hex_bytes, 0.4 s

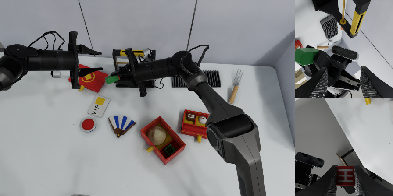R -102 645 450, -93 36 5, 29 82 -50, 20. L -155 586 468, 80 47 37, -2 -59 81, 39. Camera 827, 0 87 50, 100 0 0

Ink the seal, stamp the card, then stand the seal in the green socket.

86574F7998A7865A57FFF800800800800800800995
